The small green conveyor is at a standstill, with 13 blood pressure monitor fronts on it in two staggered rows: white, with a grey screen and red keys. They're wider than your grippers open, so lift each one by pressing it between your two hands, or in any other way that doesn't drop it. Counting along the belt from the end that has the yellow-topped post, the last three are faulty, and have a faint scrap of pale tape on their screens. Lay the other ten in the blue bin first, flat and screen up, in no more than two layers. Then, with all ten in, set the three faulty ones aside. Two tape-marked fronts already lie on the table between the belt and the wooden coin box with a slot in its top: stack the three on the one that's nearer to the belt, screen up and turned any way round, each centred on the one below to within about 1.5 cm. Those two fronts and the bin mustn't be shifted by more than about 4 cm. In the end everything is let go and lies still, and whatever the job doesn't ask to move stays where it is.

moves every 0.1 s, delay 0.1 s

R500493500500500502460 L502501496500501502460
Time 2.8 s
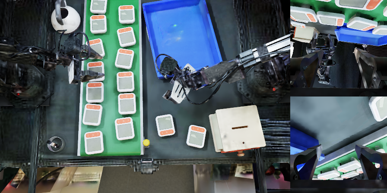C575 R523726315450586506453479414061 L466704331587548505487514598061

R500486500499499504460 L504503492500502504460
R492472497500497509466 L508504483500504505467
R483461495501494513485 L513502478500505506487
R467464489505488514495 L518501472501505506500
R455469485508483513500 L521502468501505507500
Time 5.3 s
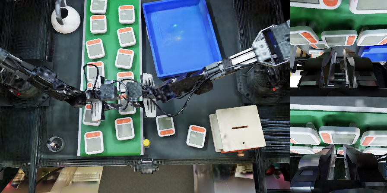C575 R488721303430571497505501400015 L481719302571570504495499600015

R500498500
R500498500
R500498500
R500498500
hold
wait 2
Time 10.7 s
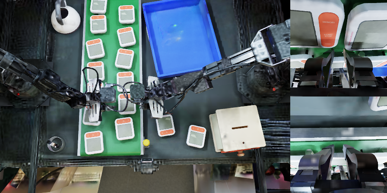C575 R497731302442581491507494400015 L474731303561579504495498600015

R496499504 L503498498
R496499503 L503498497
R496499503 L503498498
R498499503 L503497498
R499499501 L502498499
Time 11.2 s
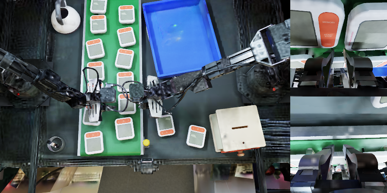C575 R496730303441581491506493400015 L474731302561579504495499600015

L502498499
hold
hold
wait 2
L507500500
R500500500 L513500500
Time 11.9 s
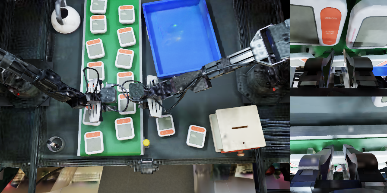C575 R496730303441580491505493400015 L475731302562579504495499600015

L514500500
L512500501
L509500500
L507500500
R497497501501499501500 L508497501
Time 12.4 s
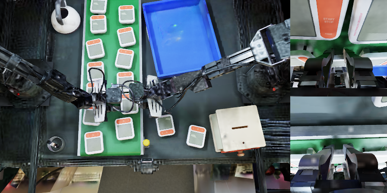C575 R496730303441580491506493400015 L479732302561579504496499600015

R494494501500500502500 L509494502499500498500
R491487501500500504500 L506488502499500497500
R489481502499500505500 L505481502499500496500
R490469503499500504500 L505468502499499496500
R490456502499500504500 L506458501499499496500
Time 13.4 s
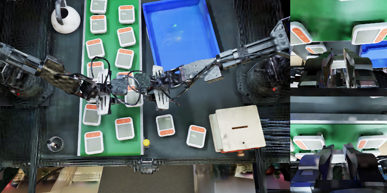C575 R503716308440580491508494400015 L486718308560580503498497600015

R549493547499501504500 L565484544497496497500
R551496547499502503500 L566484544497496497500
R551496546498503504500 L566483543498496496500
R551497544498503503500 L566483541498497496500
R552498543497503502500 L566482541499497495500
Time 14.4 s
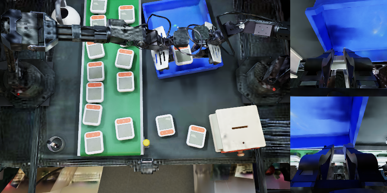C575 R549719349438578492511498401015 L532720347554584506491499600015

R506536500495502500500 L520514499500501494500
R499530495495502500500 L514509494500501493500
R498523495496502500500 L512502494500501493500
R497513495496502501500 L511493493500501493500
R497506495496502501500 L511488492500501493500
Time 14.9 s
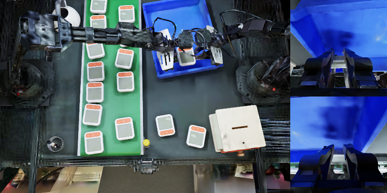C575 R551730351439578491512498401015 L534730348554584506490499600015

R497502494496502501500 L511485492500501494500
R497501495496501500500 L511484492500501494500
R497501495496501500500 L510484492500501494500
R497500495496501500500 L511484492500501494500
R496500495497500501500 L511483492500501493500
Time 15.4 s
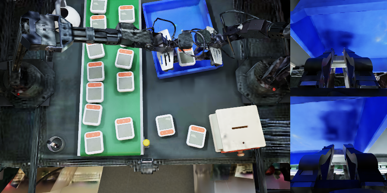C575 R551730351439578491510497401015 L534730348554584506490499600015

R496500495 L510483492500501494500
R496500495497500501500 L510483492500501494500
R496500495497501501500 L511483492500501494500
R496500495496501501500 L510484492500501494500
R496502493497499501500 L511488491500500494500
R496504491497498501500 L511493489500499494500
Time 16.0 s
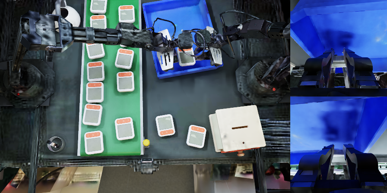C575 R551731351439578491511497401015 L534730349554584506490499599015

R496510491496498501500 L511499490500499493500
R496515492495499501500 L511502490500500493500
R495516493495500501500 L510504492500500494500
R494515493496502501500 L511502492500501494500
R495514493496502501500 L509501492500501494500
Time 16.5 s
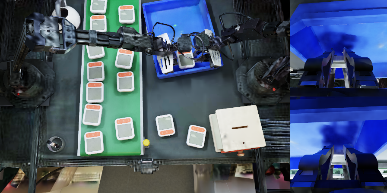C575 R552737351440579490514498401015 L535737348554584508488499599015

R496512492496501501500 L509500492500501495500
R500508493496501500500 L503498491500501497500
R505505493496501499500 L498499491499501499500
R505503493496500497500 L493487490
R504502493497500495500 L490476491
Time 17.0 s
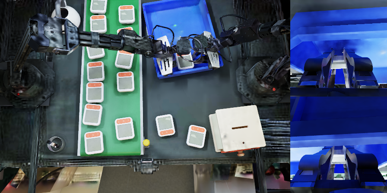C575 R552740350441580490512496401015 L534741347553584507488499599015

R492501492498499494500 L479461492
R479499492500498493500 L470452492
R470501490500497495500 L463451491
R466504491500497497500 L459455491
R472505492499498498500 L464466492
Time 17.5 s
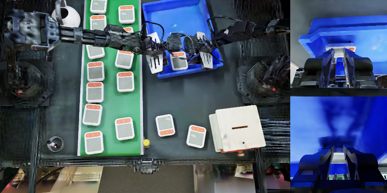C575 R545739349446583490511496401015 L523729345554584507488500599015

R479504493 L472475493
R490504493 L484486494
R497504494 L492491494
R503499495 L496493496
R508496496 L497493496
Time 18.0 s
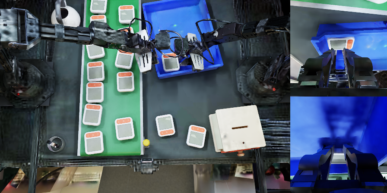C575 R538740348447584490512496401015 L514723344554584507488500599015

R508486496 L498490496
R507479497 L499488496
R509464497 L499486496
R509451498 L500484496
R497452494500498501500 L487484492
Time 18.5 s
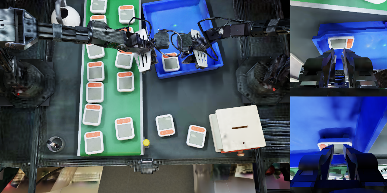C575 R540727347446584489511494401015 L513721344554584507488500599015

R485460490501499502500 L476483487500501499500
R468477480502499503500 L455488479500502499500
R455489472502499504500 L441496475500503500500
R446499468502500504500 L432500472500503501500
R442503468502501504500 L428501471500503501500
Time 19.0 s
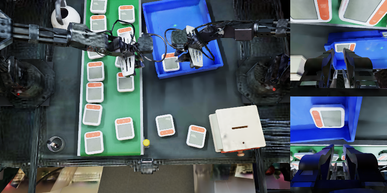C575 R528716342442581492509497400015 L498717337554584506491499600015

R442504468503501504500 L429503472500503501500
R444504469503501504500 L431506473500503501500
R450510475503500504500 L445513478500503502500
R455515479503499503500 L459518482500503502500
R467522488 L482525491
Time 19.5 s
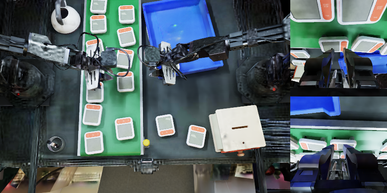C575 R503718328436577496506500400015 L469718325553584503494500600015

R477527493 L500529495
R484525496 L509529499
R487522497 L508528500
R490517496 L506524500
R492516496 L505521501
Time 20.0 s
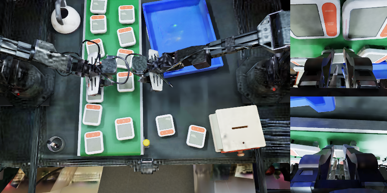C575 R495728327436576497506501400015 L472727324554584503496499600015

R495509496 L502515502
R497505496 L499509502
R499502496 L498506502
R500501496 L498505502
R500501497 L498505501
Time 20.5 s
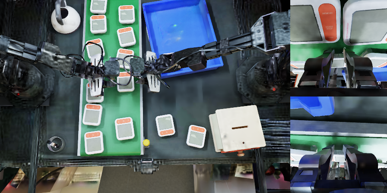C575 R494730327436576497506501400015 L473730324554584503496499600015

R501502496 L497506501
R500501497 L498504501
L498503501
L499502501
hold
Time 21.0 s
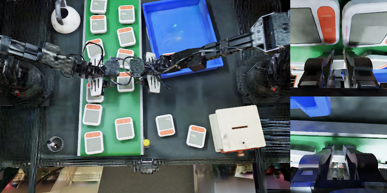C575 R494730326436577496507501400015 L473731324553585503495499600015

hold
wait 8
R501501500 L505499499
L511499500
L514498500
L515496500
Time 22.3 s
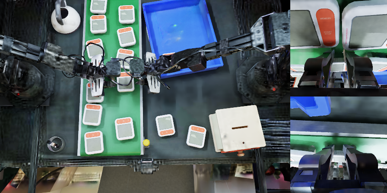C575 R494730326436577496507501400015 L473732324551586503495499600015

L516495500
L516495500
R498497500500500502500 L516492500500500497500
R495495500 L514490499500500495500
R493487500500501503500 L511481499500500494500
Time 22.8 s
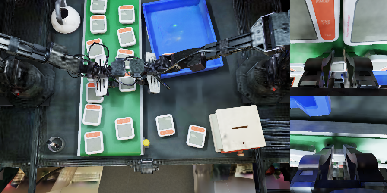C575 R494730326436576496507501400015 L476733325551586503495499600015

R491478500500501505500 L510472498499500493500
R492464499500500505500 L509460499499500493500
R493452499500500504500 L510452500500500494500
R506452507 L523453507500500494500
R519456515500501502500 L535456515500501493500
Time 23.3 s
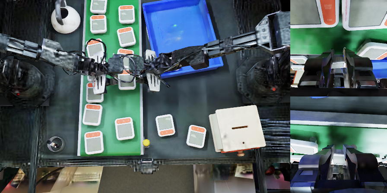C575 R494722326436576496507501400015 L477722325553585503496499600015

R535468525500503501500 L550466526500501492500
R545481531500504499500 L560475533500500491500
R550488534500504498500 L566481535500500490500
R553492535500504498500 L569482535499500489500
R555494535500504498500 L569482535499501489500
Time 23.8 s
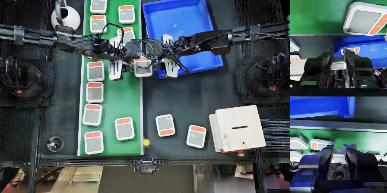C575 R514715339439579499505502400015 L497717338558582501500498600015

R555496534499505498500 L569481533499501489500
R555497534499505497500 L569481532499501489500
R555498534498505496500 L569480531499501489500
R554500533498504496500 L568480528499502489500
R553501532498504497500 L568479526499503489500
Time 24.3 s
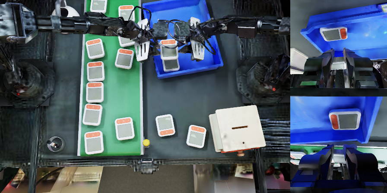C575 R536714353444583502501503400015 L519718353563577499502499600015

R545512526498504497500 L560487520500503490500
R538522522497504497500 L552495514500503491500
R522531511497503498500 L536504503500502492500
R510536505497503499500 L524508496500502493500
R503533500498503499500 L516504492500501494500
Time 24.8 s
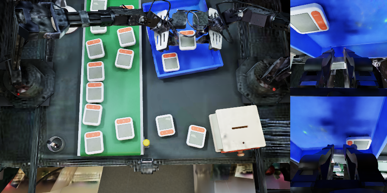C575 R553723364448585503499504400015 L536727364567574497504500600015

R501527500498503500500 L514499490500501494500
R500516499498502500500 L513489489501501494500
R499509498497502500500 L513483489501501494500
R499505498497502500500 L512479488501501494500
R499504497 L512478488500501494500
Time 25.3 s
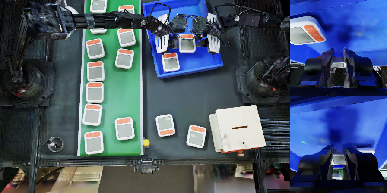C575 R553729365448586504498503400015 L537732365567574498504500600015

R498503498 L512478487500502494500
R499503497 L512478487501502494500
R498502498 L512477487501501494500
R498502498 L512477488501501495500
R498502498 L512477487500501495500
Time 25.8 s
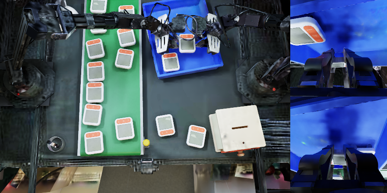C575 R553729365448586504497503400015 L537732365568573498504500600015

R498502498 L512477486500502495500
R498502498 L512477487500502495500
R499502497 L512477487501502494500
R500506499498499500500 L513478490501500494500
R501510501498496500500 L515478492501498494500
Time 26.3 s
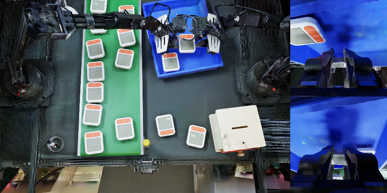C575 R553729365448585504498503400015 L537732365568573498504500600015

R501517500498498500500 L514484492501498494500
R500521498497500499500 L514491490501500495500
R499521497497501500500 L513494489501501495500
R498520495497501500500 L513495488500501495500
R499517495497501500500 L512493489500501494500
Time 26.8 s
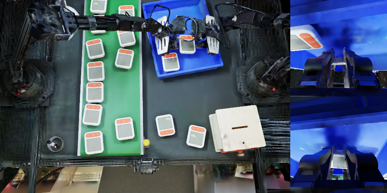C575 R554737366449586503502504400015 L537737366568574500501500600015

R500515495497502500500 L511492490500501495500
R504511495497501499500 L506490492500501496500
R509509495497502498500 L502489495500500498500
R513497496497501498500 L501492495500501502500
R516488496497501498500 L502493495500501505500
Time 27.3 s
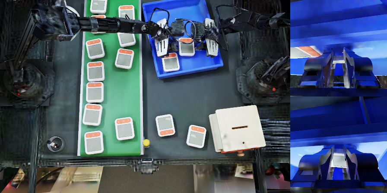C575 R555740366450586502501503400015 L536741365567574499501500600015

R513489497 L505491496501501503500
R508496496 L508488496
R505501496 L509486497502502498500
R505503496 L509485496501501497500
R504503496 L508485496500501497500
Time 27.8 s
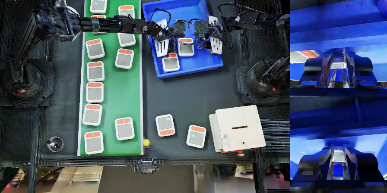C575 R557736366450586502501503400015 L536742365562578499501500600015

R504503496 L508486496500501497500
R503502498 L507487497
R502501500 L505488498
L503491498
L502493499
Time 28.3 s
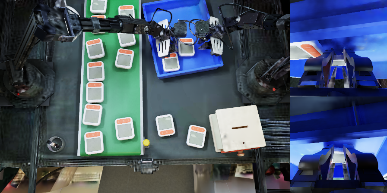C575 R558737365450587501501502400015 L537741364563577499502500600015

L502493499
L502494500
L501496500
L500498501
hold
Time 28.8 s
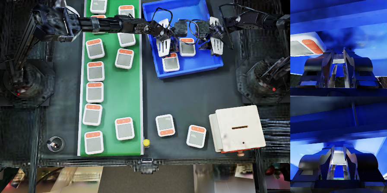C575 R559737365450587501501501400015 L538739364564576499502500600015

hold
hold
hold
R513487499500500505500 L509506501501500505500
R525474499500500510500 L519510501501500510500
R535466501500501510500 L527516499501500510500
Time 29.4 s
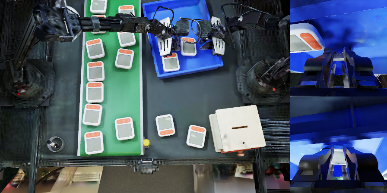C575 R561734365448585501501501400015 L540737365563578499501500600015

R538467500500501506500 L529517497501501507500
R531477498 L524516497500501504500
R524486497 L519512497
R513494497 L509511500
R505498497 L503511500
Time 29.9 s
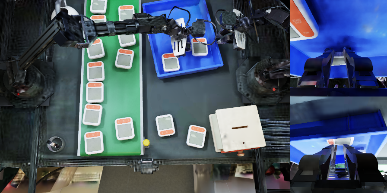C575 R575723365442581501499501400015 L551739364558581499502499600015

R501500498 L496507500
L492502500
R499497499 L491492499
R500495499 L492478500
R500490500 L493459501
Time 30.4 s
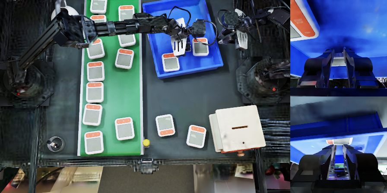C575 R576723365442581501500501400015 L550736364557582499502499600015

R499485502 L492450502
R491483502 L485448501
R484484500 L479449500
R467488496502501501500 L461468498500501500500
R454492493502502501500 L447487497500502501500
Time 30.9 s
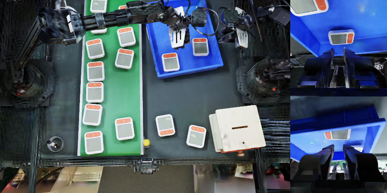C575 R571718363442582501497499400015 L543715362558582498504499600015

R441495490502502502500 L433501497500502502500
R434496489502502502500 L426507497499502502500
R431496488502503502500 L422510495499502502500
R430496488503503502500 L421512494498502502500
R428496487504502502500 L421512492498502503500
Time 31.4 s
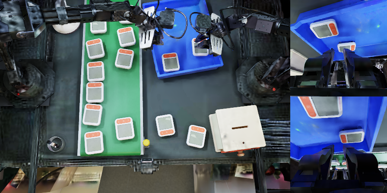C575 R545718357441581504491498400015 L513713358558581495511498599015

R427495488504502502500 L420514492498502503500
R427495487503502503500 L420515492498502503500
R427495486503502503500 L420516492498502503500
R430495486504502503500 L425518492498502504500
R433495487504501503500 L430519492497501504500
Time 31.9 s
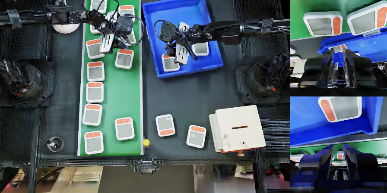C575 R519719350442581508484498401015 L484713354558581493517496598015

R441501490504500503495 L448526492497501505500
R449506494503500503495 L463532492496500505500
R462511498503499503500 L484537492496500505500
R471514500502498504500 L497540495496499505500
R478512501501498504500 L504538495496498505500
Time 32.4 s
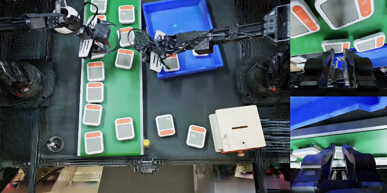C575 R499726347442581511482501402011 L470720353558581492520496598015

R480509500501499504500 L504537494496499505500
R482505501501499504500 L502533492497499505500
R484503501501499504500 L500531494497499505500
R487497500501499504500 L497525494497500505500
R490492500502499504500 L493522495496499505500
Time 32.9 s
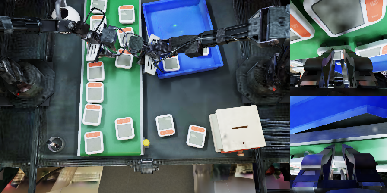C575 R495732347441580511482500402011 L474726352559581492519496598015

R492492499501499503500 L492519495496499505500
R493492499501499503500 L492518495497499505500
R493492499501499503500 L491518496497500505500
R493492499501499503500 L491518495497500506500
R494493498 L492515495497500505500
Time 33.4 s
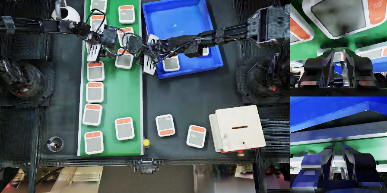C575 R494732348441580511482500402011 L474727352559580492519496598015

R496495499 L493513497498500504500
R497495499 L493513497498500504500
R498497499 L494513496498501504500
R498497499 L494512497498500504500
L494512496498501504500
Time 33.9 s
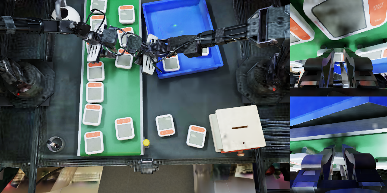C575 R493731347439579511483501402011 L474727352559581491518497598015

L494513496498501504500
L494513496498501504500
L494512496499500504500
L496507498
L498503499
hold
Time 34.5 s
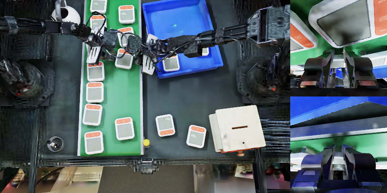C575 R493731347439579511483500402011 L472731351555583490519499598015

hold
hold
hold
hold
L507500499
